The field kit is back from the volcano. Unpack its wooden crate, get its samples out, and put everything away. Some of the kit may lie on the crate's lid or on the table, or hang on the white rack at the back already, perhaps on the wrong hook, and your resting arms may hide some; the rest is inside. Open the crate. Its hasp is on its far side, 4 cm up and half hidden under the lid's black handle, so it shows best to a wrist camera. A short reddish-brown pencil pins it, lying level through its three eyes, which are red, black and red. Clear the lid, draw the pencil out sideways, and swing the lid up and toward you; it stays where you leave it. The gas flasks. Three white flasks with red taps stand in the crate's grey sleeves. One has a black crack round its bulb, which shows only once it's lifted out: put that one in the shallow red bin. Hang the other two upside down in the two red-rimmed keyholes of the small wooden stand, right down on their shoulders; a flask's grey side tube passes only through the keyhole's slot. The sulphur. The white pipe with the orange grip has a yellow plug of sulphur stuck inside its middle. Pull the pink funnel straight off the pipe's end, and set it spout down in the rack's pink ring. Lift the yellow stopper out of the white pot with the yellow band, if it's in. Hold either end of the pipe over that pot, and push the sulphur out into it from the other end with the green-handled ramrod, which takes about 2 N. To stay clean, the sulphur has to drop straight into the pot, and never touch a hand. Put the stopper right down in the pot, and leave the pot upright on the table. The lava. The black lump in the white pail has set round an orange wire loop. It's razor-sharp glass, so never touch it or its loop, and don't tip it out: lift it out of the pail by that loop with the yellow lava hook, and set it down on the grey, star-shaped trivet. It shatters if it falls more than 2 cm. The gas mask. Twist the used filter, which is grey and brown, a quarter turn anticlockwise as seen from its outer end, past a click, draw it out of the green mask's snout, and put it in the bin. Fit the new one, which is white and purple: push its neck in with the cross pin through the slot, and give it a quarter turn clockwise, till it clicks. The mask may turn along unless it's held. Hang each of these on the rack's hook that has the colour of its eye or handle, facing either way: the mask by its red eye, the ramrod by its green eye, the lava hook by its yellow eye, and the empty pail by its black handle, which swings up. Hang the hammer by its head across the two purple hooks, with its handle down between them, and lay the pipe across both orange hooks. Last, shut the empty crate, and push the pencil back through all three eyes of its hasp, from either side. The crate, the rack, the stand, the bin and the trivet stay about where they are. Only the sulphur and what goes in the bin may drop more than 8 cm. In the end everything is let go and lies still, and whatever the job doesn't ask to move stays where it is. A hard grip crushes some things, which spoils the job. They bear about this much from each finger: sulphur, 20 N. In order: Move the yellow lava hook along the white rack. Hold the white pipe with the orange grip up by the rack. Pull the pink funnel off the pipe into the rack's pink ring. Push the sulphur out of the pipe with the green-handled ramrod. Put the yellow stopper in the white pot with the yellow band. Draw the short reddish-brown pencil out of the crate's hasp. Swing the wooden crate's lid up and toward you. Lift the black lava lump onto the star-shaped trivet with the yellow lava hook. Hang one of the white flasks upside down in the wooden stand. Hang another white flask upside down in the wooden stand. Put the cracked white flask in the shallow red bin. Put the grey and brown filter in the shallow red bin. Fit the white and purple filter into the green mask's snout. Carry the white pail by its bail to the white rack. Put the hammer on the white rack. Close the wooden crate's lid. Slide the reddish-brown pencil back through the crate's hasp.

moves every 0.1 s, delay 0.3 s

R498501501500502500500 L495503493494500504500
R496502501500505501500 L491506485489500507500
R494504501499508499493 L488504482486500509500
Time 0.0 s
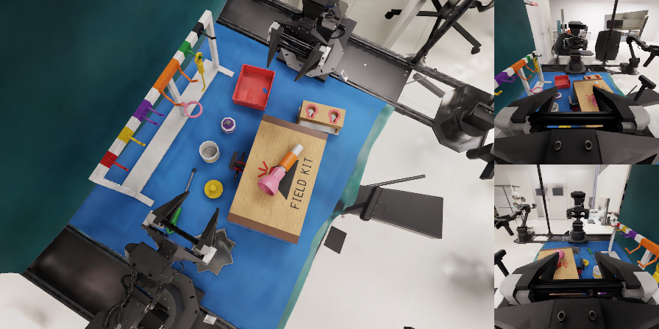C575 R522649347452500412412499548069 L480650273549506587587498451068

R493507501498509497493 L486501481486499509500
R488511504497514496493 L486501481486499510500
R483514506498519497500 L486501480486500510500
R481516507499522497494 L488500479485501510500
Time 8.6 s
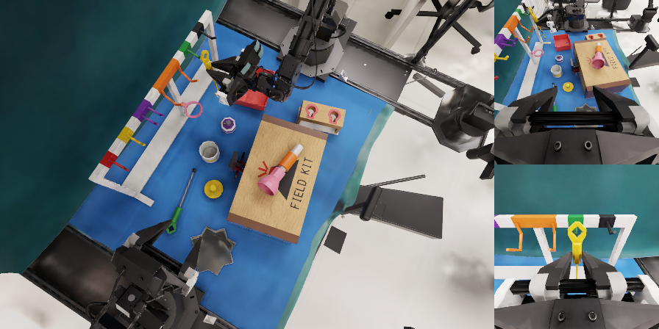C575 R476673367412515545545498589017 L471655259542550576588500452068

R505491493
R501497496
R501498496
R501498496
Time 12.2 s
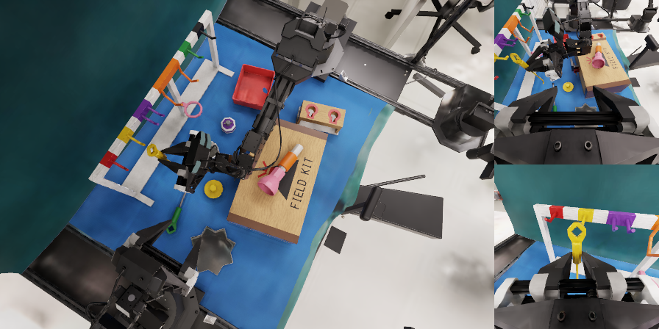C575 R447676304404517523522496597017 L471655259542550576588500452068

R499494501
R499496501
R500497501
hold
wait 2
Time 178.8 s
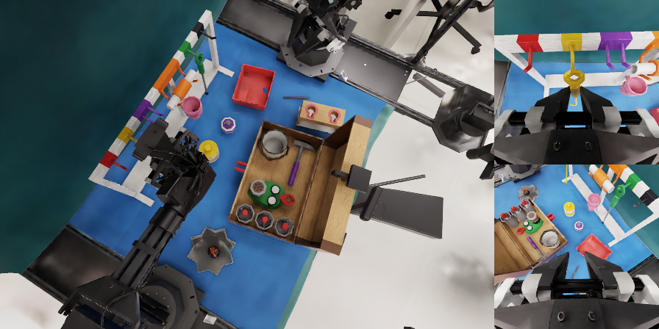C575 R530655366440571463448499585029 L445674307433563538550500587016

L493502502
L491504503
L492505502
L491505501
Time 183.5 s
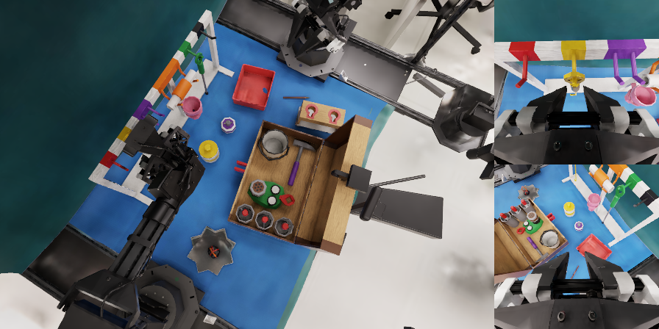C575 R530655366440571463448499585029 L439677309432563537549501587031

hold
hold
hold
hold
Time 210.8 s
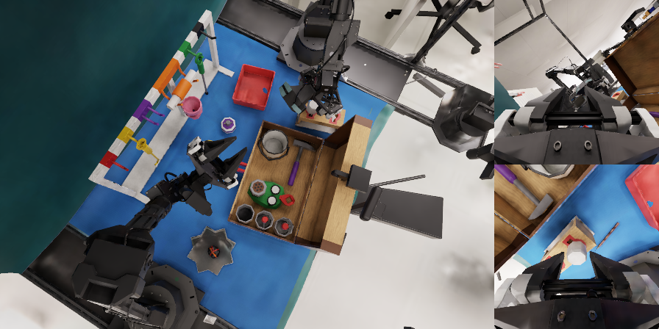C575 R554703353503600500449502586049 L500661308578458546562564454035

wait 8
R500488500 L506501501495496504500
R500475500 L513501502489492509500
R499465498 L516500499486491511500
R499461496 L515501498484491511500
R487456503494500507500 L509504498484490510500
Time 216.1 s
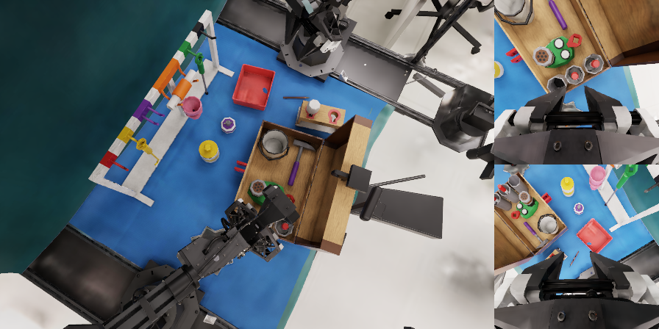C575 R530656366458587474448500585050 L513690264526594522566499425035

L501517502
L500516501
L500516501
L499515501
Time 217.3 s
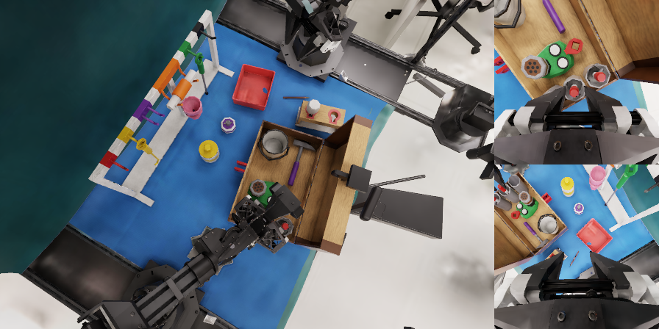C575 R530656366458587474448500585050 L518702268527594523566500425035

L495504498
L495504498
L497503499
L498501500
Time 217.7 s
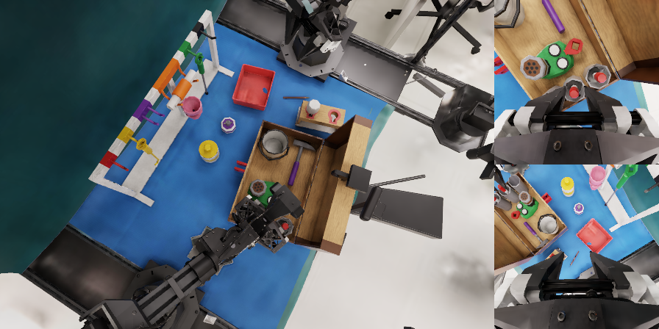C575 R530656366458587474448500585050 L518703268527594523566500425035

hold
hold
hold
hold
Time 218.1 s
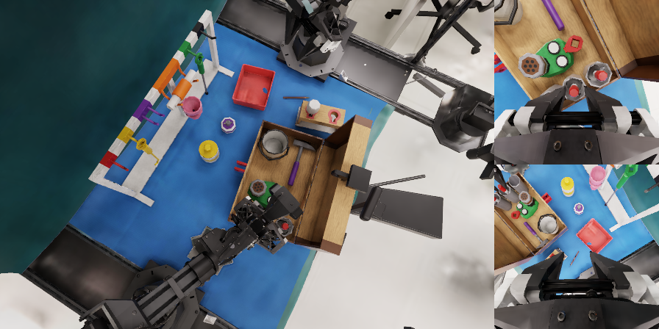C575 R530656366458587474448500585050 L517704267526594522566500425035

L499499501501500500471
L499499500500500500471
L501497500500500500484
L501496500500500500489
L501496500501500500489
L501496501501500499489
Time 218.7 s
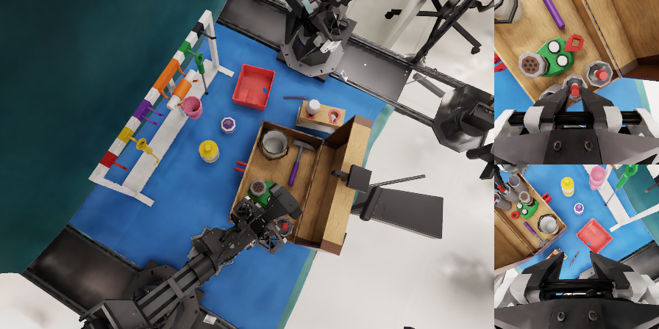C575 R530656366458587474448500585050 L517704267526594522566500425018

L502496501
L502496500
L502496501
L502497500
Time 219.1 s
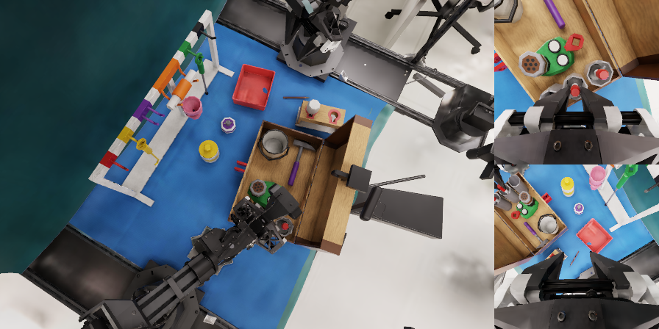C575 R530656366458587474448500585050 L516704267525594522566500425018

L501490500
L501481500
L502476500
L502474501
L502474501
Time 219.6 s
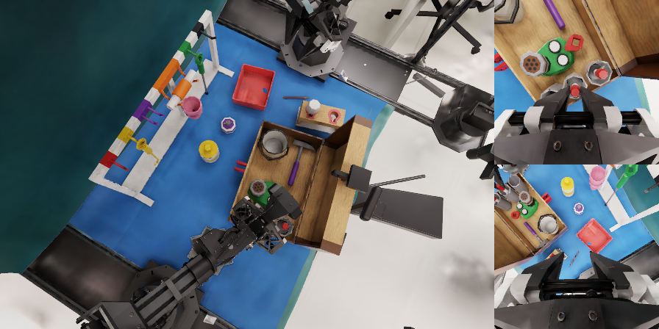C575 R530656366458587474448500585050 L516702267526594522565500424018

L502474501
L503474501
L503474501
L502474501
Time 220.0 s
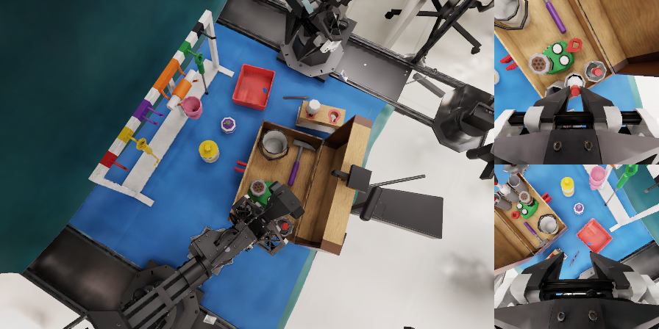C575 R530656366458587474448500585050 L516695267526594522565500424018

L503473501
L503482501
L503490501
L503496501
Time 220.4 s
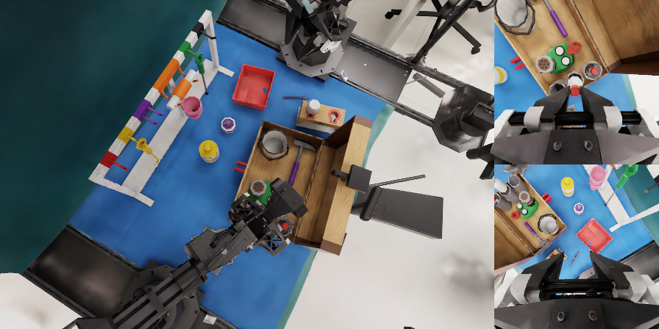C575 R530656366458587474448500585050 L516686267526594522566500424018

L503496501
L502497501
hold
hold
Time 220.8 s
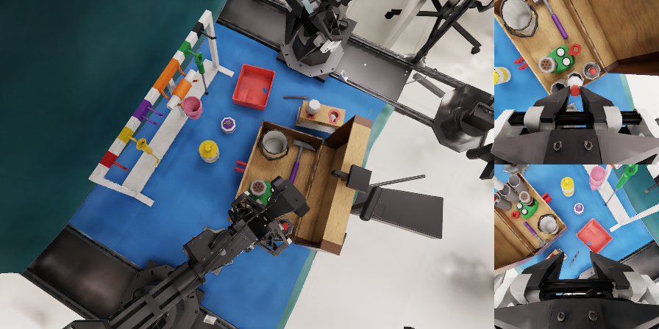C575 R530656366458587474448500585050 L516683267526594523566500425018

hold
R500496487493502504500 L500501500500494494490
R500492474487505508500 L500501501500488488490
R501491464484506510500 L499502501500485485490
R501492462484505511500 L497504502500484485490
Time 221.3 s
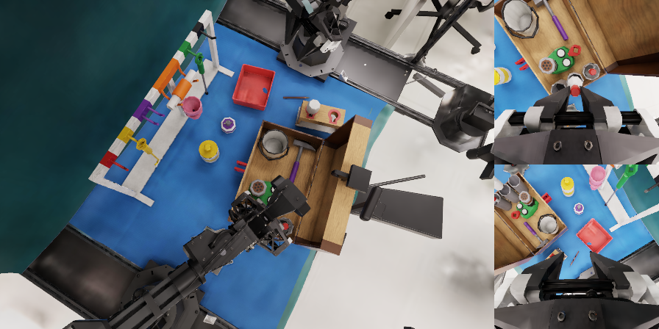C575 R530656366458587474448500585050 L517683267526594523566500425018

R499491463484505512505 L496504504500483485490
R499491464483506512505 L496503505500484485490
R500490464483506512500 L495504506499484485490
R500490464483506512500 L495503508499483484490
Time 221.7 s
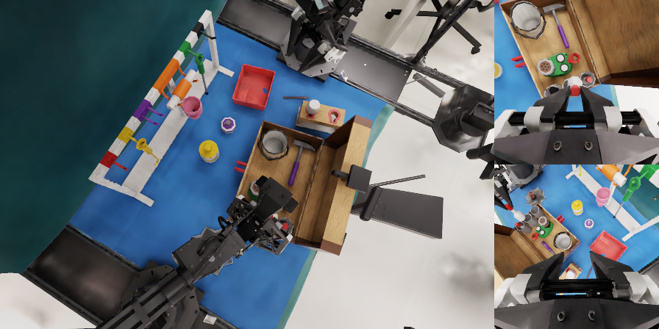C575 R530652356447576463456512589050 L518682268537588529576489436018

R500489464484506513500 L495502509499483484490
R500488465483506513500 L494502511499484485490
R492493467487503510500 L494502512499484485490
R484499470491501508500 L493502512499484485490
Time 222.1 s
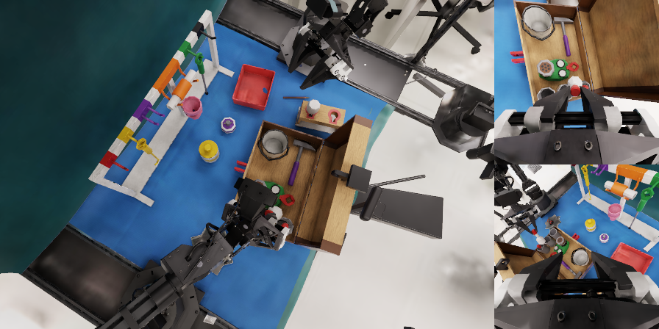C575 R530648341433557453463529588054 L518681270549578539584470455018

R485499482495501505500 L493501513499484484490
R490497494498501503500 L493500514500484484490
R497496499 L492499515500484484490
R498495500 L492499515500485485490
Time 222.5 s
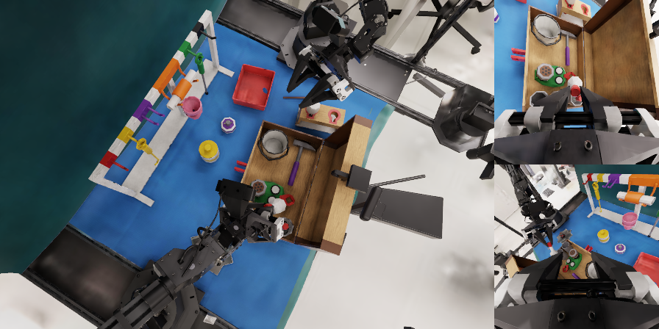C575 R528648330427544448463538585054 L517679274554569548584454470018

R498495501 L491498516500485485490
R498494501 L491498516500486484490
R498496501 L491498517500486484490
R498496501 L491499518499486484490
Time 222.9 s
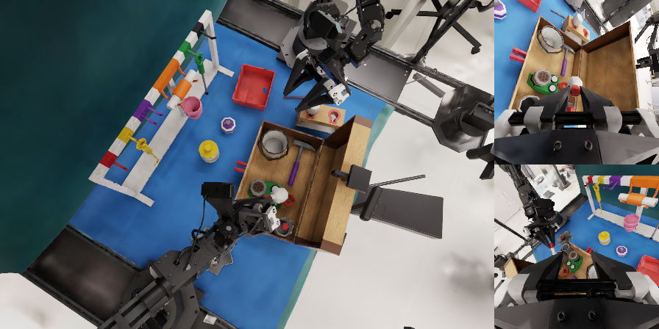C575 R526649328425542448463538585054 L516677279558557558576436487018

R499497501 L491500518499487484490
R500498501 L490500518500487483490
L490499518500488483490
L491500518500489483490
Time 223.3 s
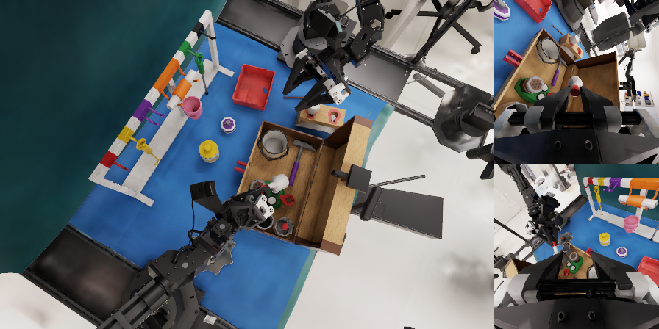C575 R526648328425541448463538585054 L514672285558542570558418500018

L491499518501490483490
L491499518501490483490
L491499518501491483490
L492499518501492482490
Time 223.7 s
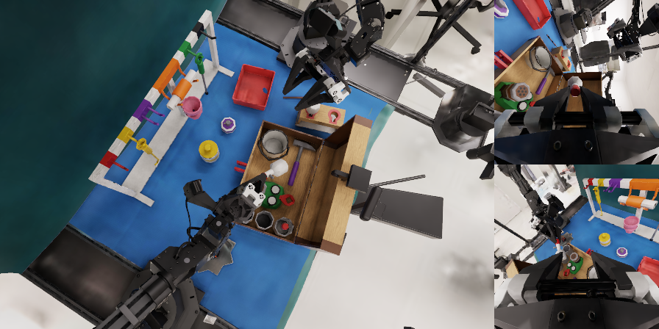C575 R526647328425541448463538584054 L512668292556527578534406507018

L493497518501493482490
L493496518502494481490
L495494519503495481490
L496492519504496480490
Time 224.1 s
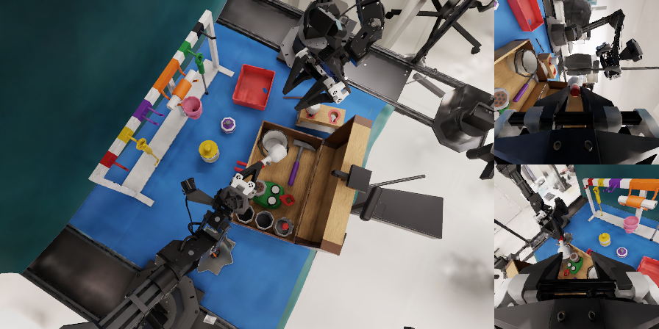C575 R526647328425541448463538584054 L510665298552512584508401509018

L496494518503497480490
L497495518503499480490
L498496517503500480490
L498496517504501480490
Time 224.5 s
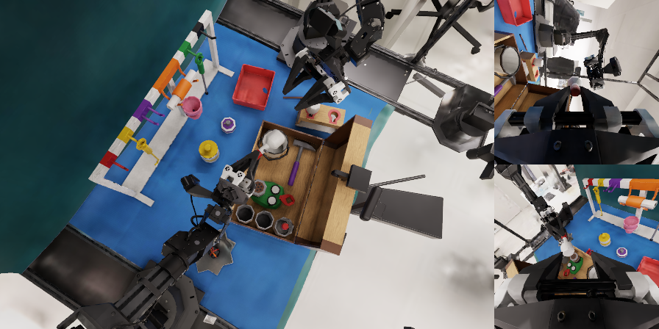C575 R526647328425541448463538584054 L509662303549498587484401507018

L499499516504502480490
L499500515504503480490
L500502514504505480490
L500504513503506480490
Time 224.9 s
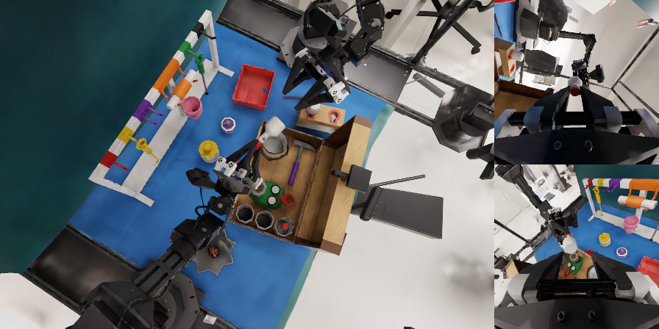C575 R526647328425541448463538584054 L509658309546480587454411504018

L499507512503507481490
L500508511503508481490
L498506507502505489490
L498504503502502496490
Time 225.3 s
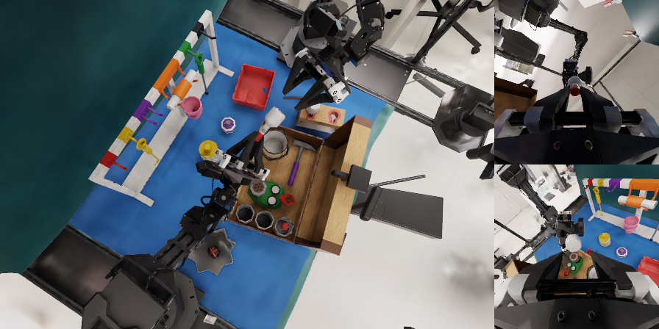C575 R526647328425541448463538584054 L510658314544465583432427506018

L497503501
L496503501
L496502500
L496502501
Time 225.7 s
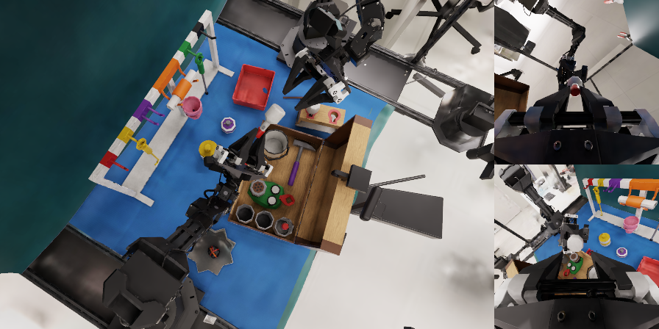C575 R526647328425541448463538584054 L511659316544457579423437509018

L497503500
L498502500
L499503499
L499503500
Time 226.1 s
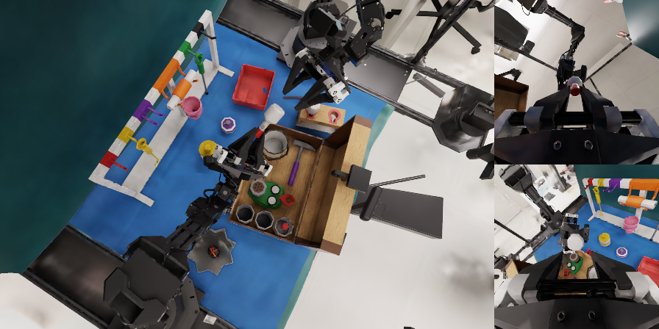C575 R526647328425541448463538585054 L511659317544457579423437508018

L500502499
hold
hold
hold
hold
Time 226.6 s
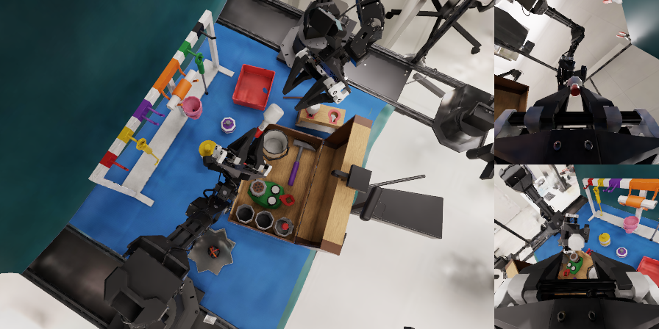C575 R526647328425541448463538585054 L510660317544457579423437508018

hold
R494503495
R488506492
R483508490
R484508491501502500500
R487506492
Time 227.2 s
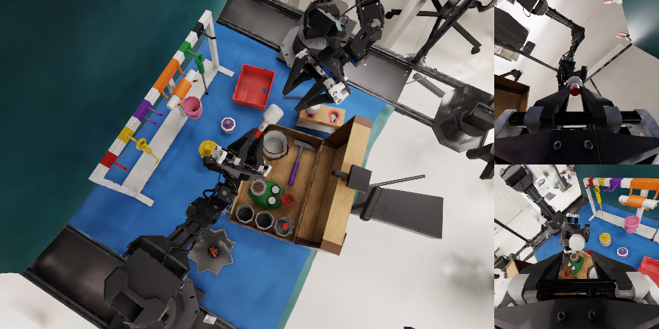C575 R525648328425541448462539584054 L510660317544457579423436508018

R492503494
R493500494
R493499494
R492499494
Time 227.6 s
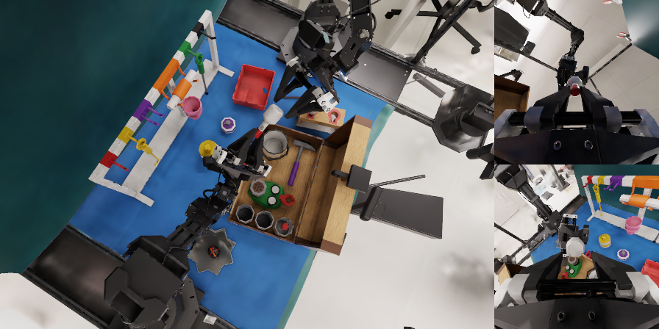C575 R521651325425542449464537585054 L510660317544457579423436508018

R491499494
R491499494
R493497494
R495497496
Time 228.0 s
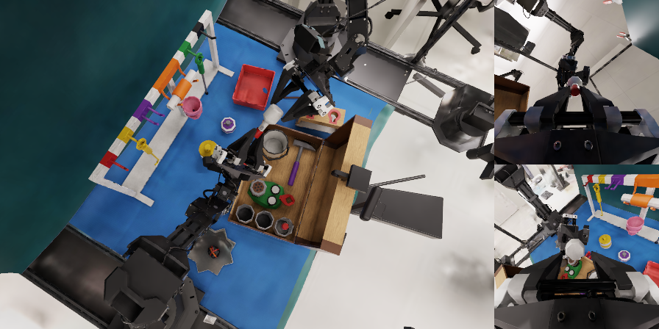C575 R519653324425542449463537585054 L510660317544457579423436508018

R497496497
R498495498
R498495498
R498495498
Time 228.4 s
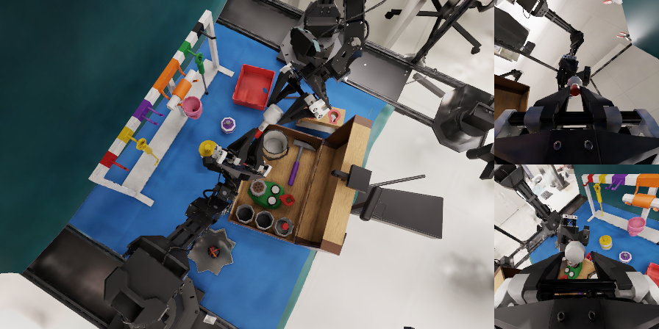C575 R517654323425542450463537585054 L510660317544457579423436508018

R498497499
R498499500
R500499500
hold
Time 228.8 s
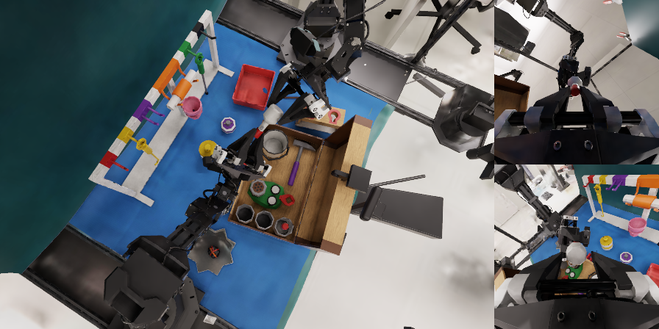C575 R517653322425542449464538585054 L510660317544457579423436508018

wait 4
R500500500501500501468
R500500500501500501468
R500500500500500500481
R500501500500500500487
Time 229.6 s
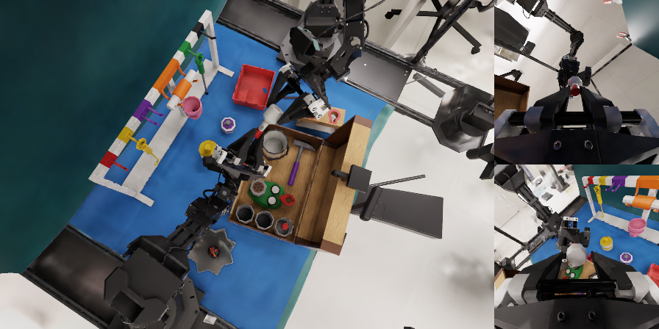C575 R517652322424542450464538585048 L510660317544457579423436508018

R500500500500500500487
R500500500500500500487
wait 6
L500500500500500500518
L499500500500500500518
L500501500499500500513
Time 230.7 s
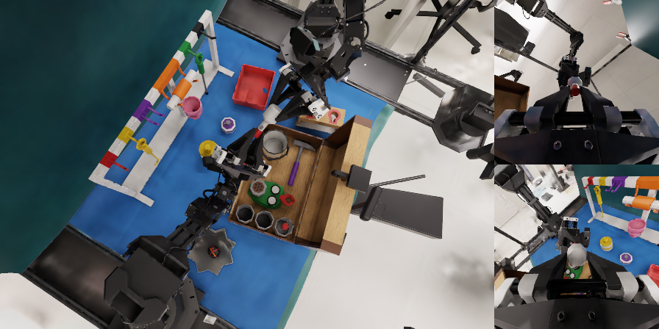C575 R517652322424541450464538585036 L510660317544457579423436508018

hold
hold
hold
hold
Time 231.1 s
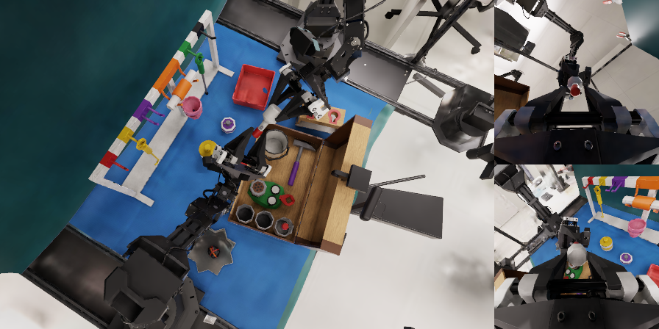C575 R517652322424542450464538585036 L510660317544457579423436508035

L494505490
L488511481
L485514474
L485515472
L492510481
L497506491
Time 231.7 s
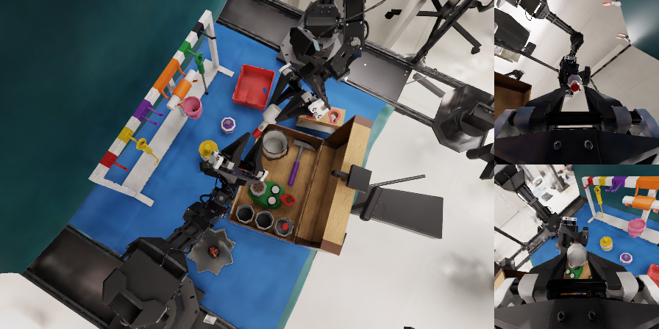C575 R517652322424542450464538585036 L507663313544458580423436508035

L500502497
L501502498
L501503498
L501503498
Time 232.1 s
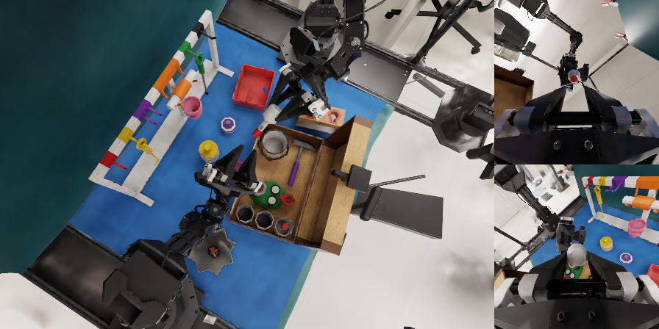C575 R517652322424542450464538585036 L504665307543457579423436508035

L501502499
L501502500
L500502500
hold
L501502500
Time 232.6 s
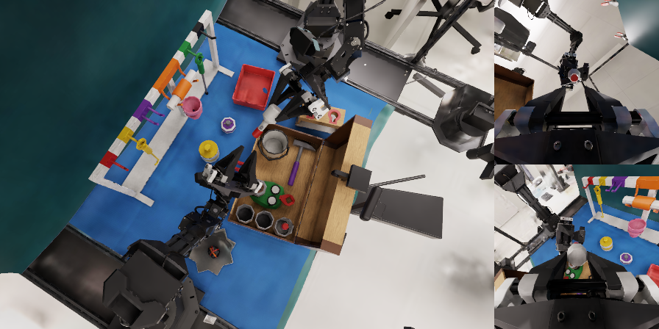C575 R517652322424542450464538585036 L504665307544457579423436508035

hold
hold
L499502501
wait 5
R520504512501500496490
R540507524501500492490
R553512535503499489490
R553516541505499489490
R547521546509500489490
R544525548512499489490
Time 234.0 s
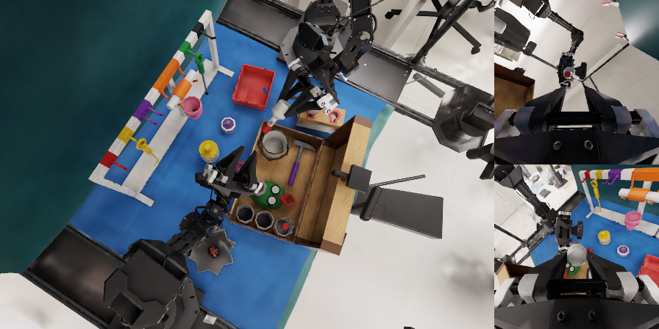C575 R525653327426546450466539586036 L505665307544457579423436508035

R540527548516498489490
R538528548519497490490
R533527543521495491490
R531526538522494492490
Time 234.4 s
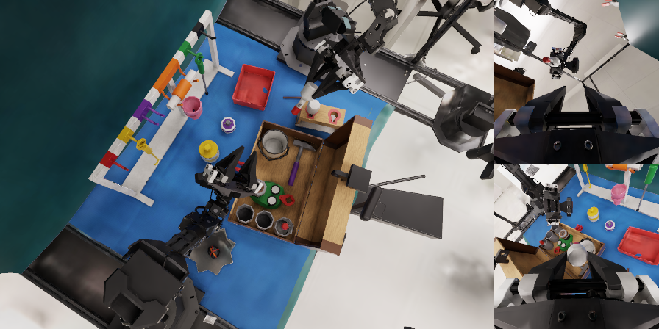C575 R540658340433558454470536588036 L505665307544457579423436508035

R527524530522493493490
R526522525522493494490
R526521517522492493490
R526518509521492492490
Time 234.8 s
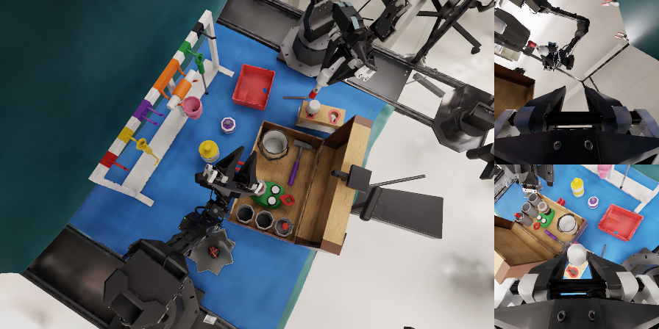C575 R554667356445576467468517593036 L505665307544458579423436508035

R526517498519492490490
R526517490518493488490
R522520472516494486490
R519523459514495484490
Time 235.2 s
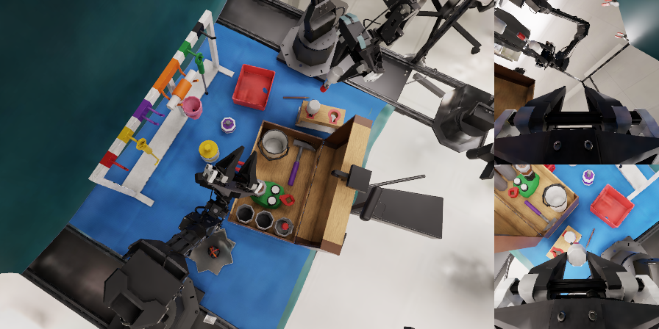C575 R563674361454587483458496591036 L505665307544458579423436508035

R511530464509498487490
R505535473504500491490
R503524487501500495490
R501512496501501497490
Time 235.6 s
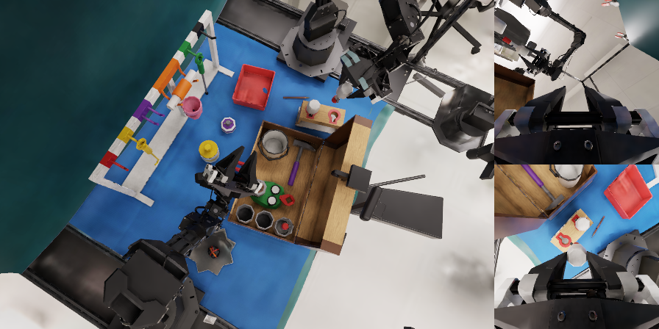C575 R570682352468595497448485584036 L505665307544458579423436508035

R500505501
R499504503
R499503503
R499503503
